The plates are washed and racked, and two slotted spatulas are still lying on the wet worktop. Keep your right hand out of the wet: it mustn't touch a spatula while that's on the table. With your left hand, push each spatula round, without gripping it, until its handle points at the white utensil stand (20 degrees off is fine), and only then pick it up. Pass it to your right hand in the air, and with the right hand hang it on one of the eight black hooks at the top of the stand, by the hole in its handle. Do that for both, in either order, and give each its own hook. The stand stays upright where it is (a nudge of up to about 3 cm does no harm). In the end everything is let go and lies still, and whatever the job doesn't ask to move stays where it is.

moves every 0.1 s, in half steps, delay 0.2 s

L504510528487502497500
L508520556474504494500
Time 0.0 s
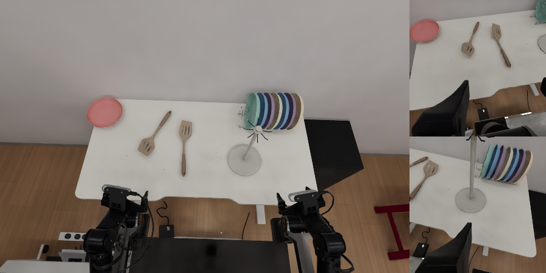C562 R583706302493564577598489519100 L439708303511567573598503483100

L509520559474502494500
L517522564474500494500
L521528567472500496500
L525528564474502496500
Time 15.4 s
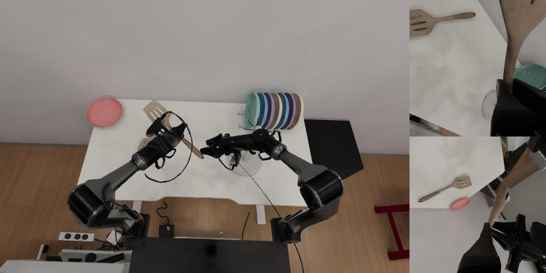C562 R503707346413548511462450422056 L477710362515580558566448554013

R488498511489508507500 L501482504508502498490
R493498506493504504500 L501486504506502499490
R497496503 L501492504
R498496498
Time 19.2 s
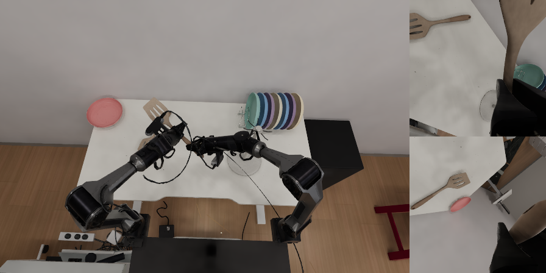C562 R487714349412545513461444427020 L477708362517578561567446551013

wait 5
L500500500500500500532
L500500500500500500532
L492478483500500500532
L482454467498500500513
L481462469498498500505
L479458462496500501508
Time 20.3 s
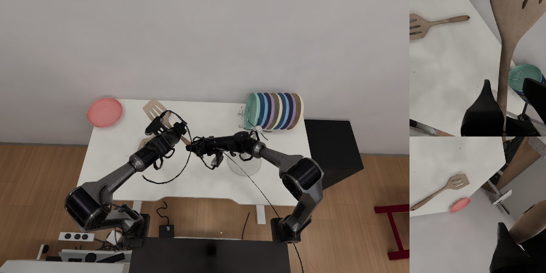C562 R487714349412545512461444427020 L476703361517576562566444550051

L477456454495500503508
L483466463495500503500
R517522494512494491490 L490486476
R531546485525488482490 L495504487
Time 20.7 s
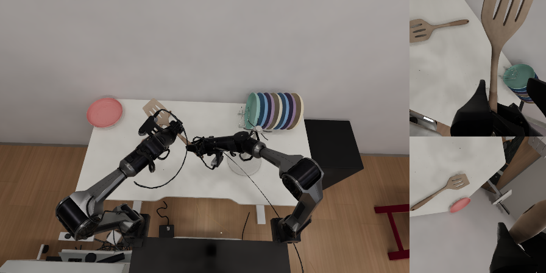C562 R487714349412546512461444427020 L473695356517576563566444550059

R548562477534482476490 L498508490
R556564475537478473490 L498508492
R563560478539476473490 L498508492
R567556481539476473490 L498506492
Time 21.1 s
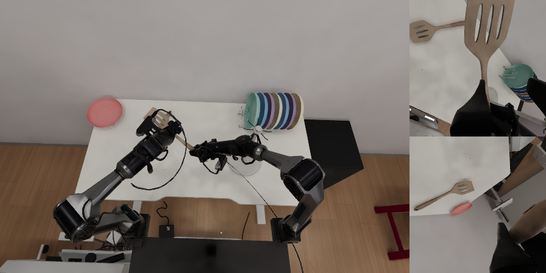C562 R494724344417554512463461416020 L473695356517577562566445551059

R548538487527484482490 L501504494
R551536489527484482490
R559536487528480479490
R547528489523484483490
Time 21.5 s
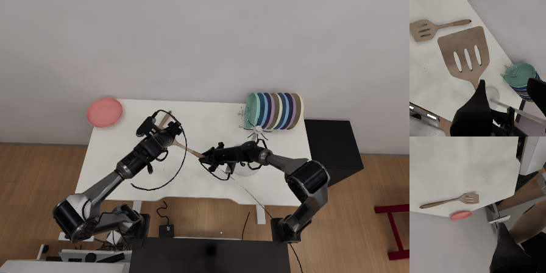C562 R502730342421561512467476408020 L473695355517578561566446551059

R555530488525482482490
R562534486528478479490
R551526489523482485490
R557528487525480482490
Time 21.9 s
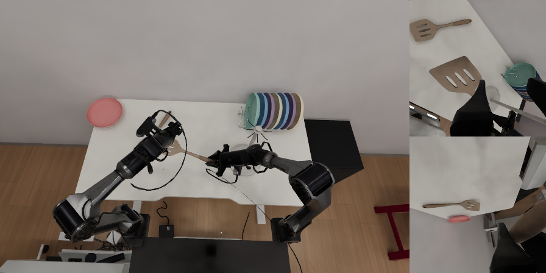C562 R511735339426566513475492403020 L473695355517578561566446551059

R566526485529478481490
R574526483532474478490 L496518526493490497507
R574526483530472479490 L491536549485480497507
R559520487525478482490 L490540556483478496500
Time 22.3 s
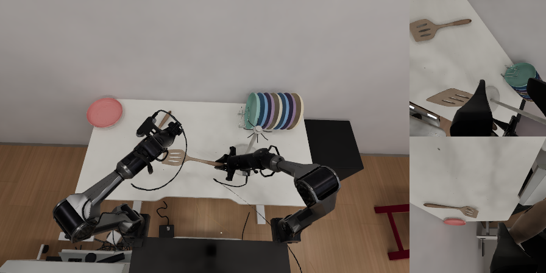C562 R521739337431571515487508401020 L473696355516578561566446552062

R555516488523478485490 L491544561482476494508
R557514487525476484490 L488546566482474494508
R553512488523478485490 L489542562486476493500
R553510488523478485490 L488546564486474491508
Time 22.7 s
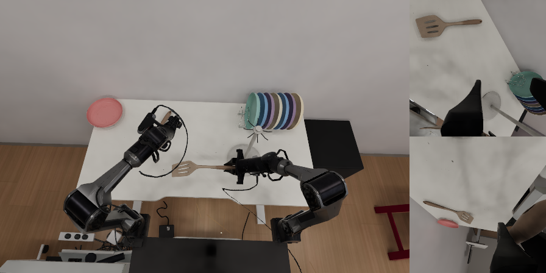C562 R530741335436575517500522402020 L470703364509584553557452566072

R553508488523478485490 L487550569484472491508
R549508489522478487490 L486546565486474491500
R547506489524478486490 L484550563484474491508
R545504490524476486490 L480554564483472489508
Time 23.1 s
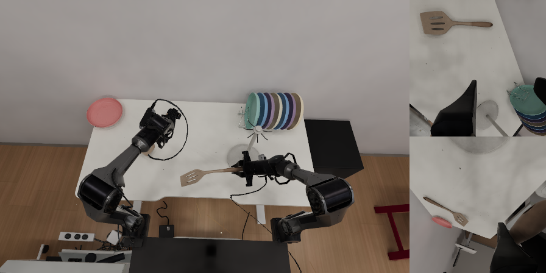C562 R539742334440577521514536408020 L468712374505589546544457579082

R541502489522478487490 L481552560484474491500
R539500489522476487490 L476556557483474489509
R539498489524476486490 L474560557481472490508
R535498490522476487490 L474556555483474489500
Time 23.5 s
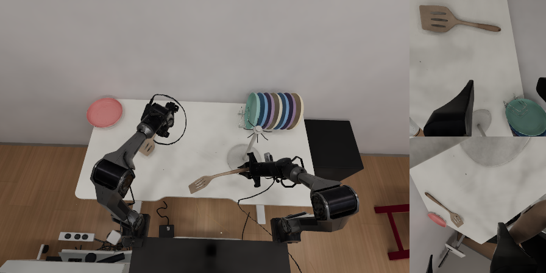C562 R545742334443578524525545414020 L465719383503592539532462587091

R533498492522476487490 L473560553483472489505
R531496493522476487490 L471564554483472489505
R529494493520478489490 L473562551483472489500
R528494496520476489490 L470564550483472487500
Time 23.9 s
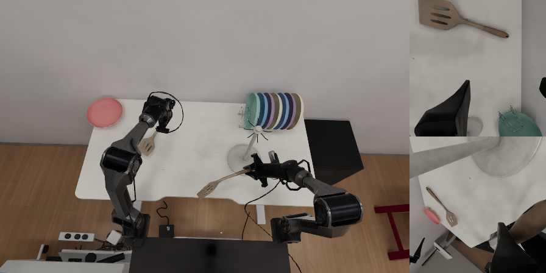C562 R551741334446579529538554425020 L462728391503595531517468593099

R528492496522476487490 L468566550483472487500
R524492497522476487490 L469564546485472487500
R524492499522476487490 L467566544485472487500
R525490501522476487490 L467570544484470485500
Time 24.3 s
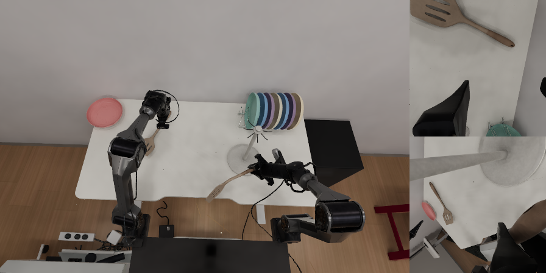C562 R556739335448578534549560437020 L457738400505597525501475597099

R523490501520478487490 L467566542487472487500
R521490501519478485490 L464570539487472487500
R521488503521476485490 L464572539486470485500
R522488505521478485490 L465568537486472485500
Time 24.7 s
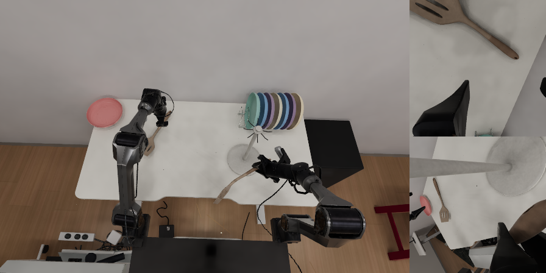C562 R561736337450578538561563452020 L452750408509598518483484597099

R521484510521476485490 L464570533488470484500
R519482512521476485490 L462574531488470484500
R518480514521478485490 L464570531490472484500
R520476518527476482490 L473548518491480490500
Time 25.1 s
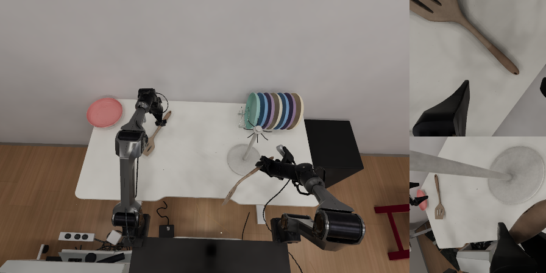C562 R564735338452577541570562465020 L448760413513598515469490595099

R526474523530472479490 L485524505494490493500
R529470526531468474490 L492508500497494497500
R527468529531468473490
R525468529531468473490 L498504500
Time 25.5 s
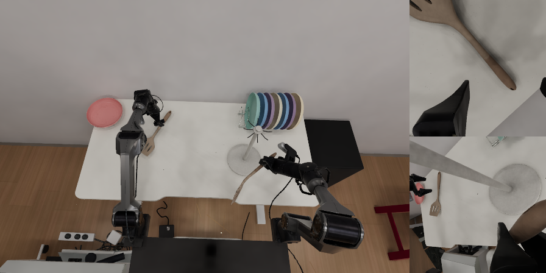C562 R569730342455576547581557487020 L444766415516598513461494592099

R525470529531468473490 L496504501
R523470530531466473490 L496504501
R524470532530466471490 L498504498
R522472532528466471490
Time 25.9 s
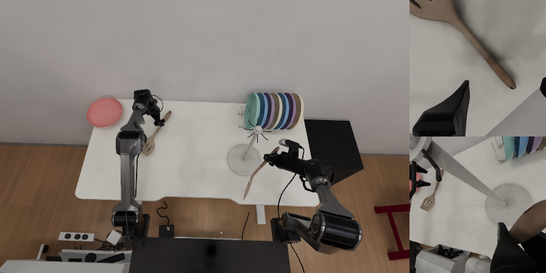C562 R572726346457574552588546507020 L444766416517598513461494592099

R520474534528468471490
R520478534526468471490
R518480535524468470490
R517480537524468470490
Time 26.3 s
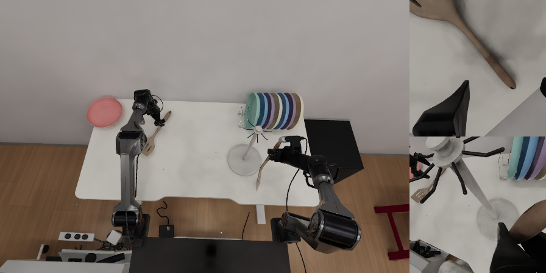C562 R575721351460572557591528529020 L445766416517598513461495592099

R517482539524468472490
R512492528516476480490
R510494526514478482490
R508492527513480485490
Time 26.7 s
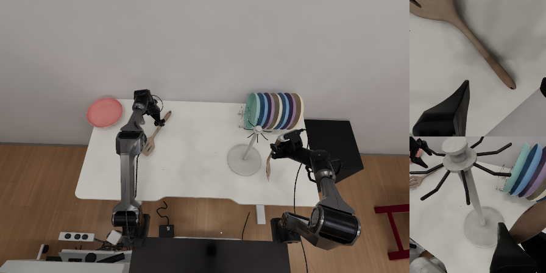C562 R578718356461570560587507548020 L444766416517598513461495592099

R509492529515480484490
R505494521510486490490
R504496520508488490490
R505496521508488490490
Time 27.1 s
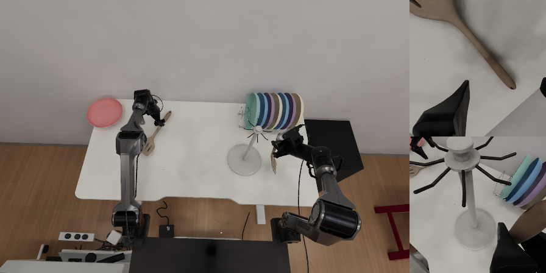C562 R579717359461569560583498556020 L444766416517598513461495592099

R505496523509486488490
R505496523509486488490
R505496521510488490490
R504498516506492492490
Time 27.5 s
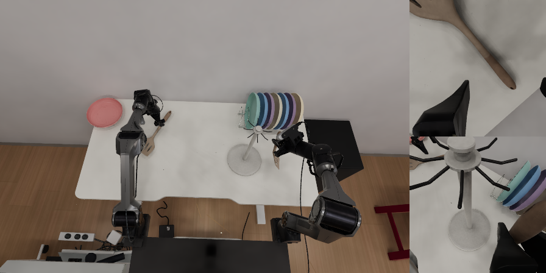C562 R580717362461569561578489562020 L444766416517598513461495592099

R501498512
R502498510
R502500510
R502500510
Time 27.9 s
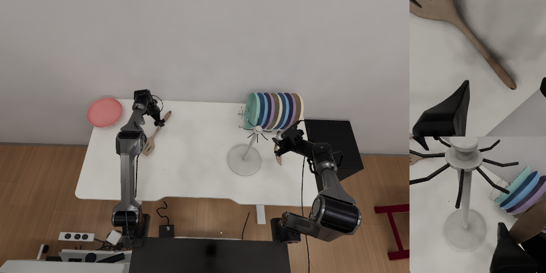C562 R580716363461569561576487563020 L444766416517598513461495592099

R502502508
R504500507
R503500505
R503500503
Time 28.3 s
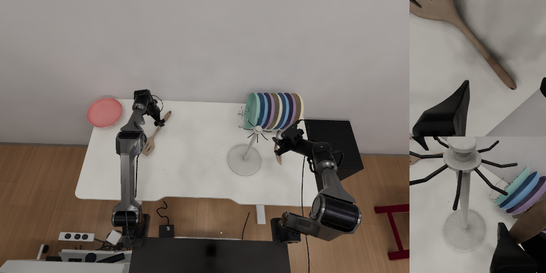C562 R580716363461569561576486564020 L444766416517598513461495592099

hold
hold
hold
hold
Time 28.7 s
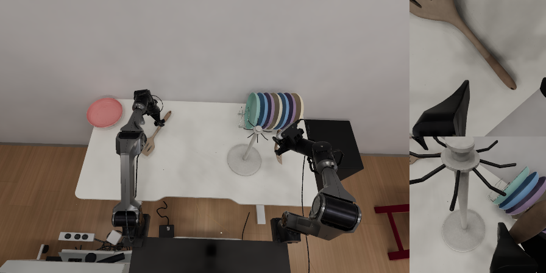C562 R580716364461569562576486564020 L444766416517598513461495592099

R492502502500504502490
R488504503503506503490
R484506504503508503490
R486508501501508504490
R483508498501506504490
R483506498
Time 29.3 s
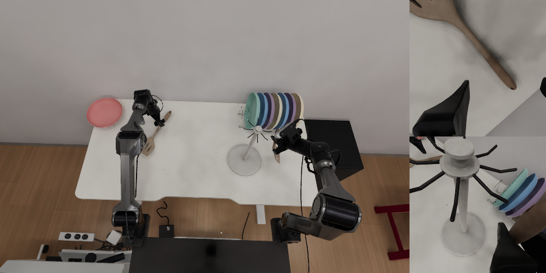C562 R578717365462567564578486561020 L444766416517598513461495592099

R487506495
R492502494
R496502493
R496502493
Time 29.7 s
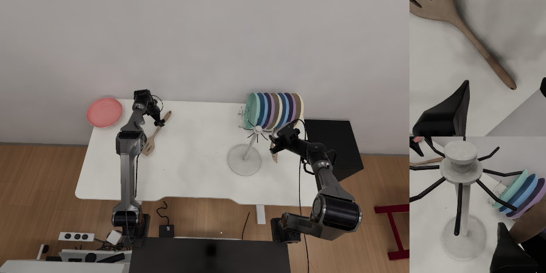C562 R577717366463566565580486559020 L444766416517598513461495592099

R496502493
R498502492
R499502494
R499500496
hold
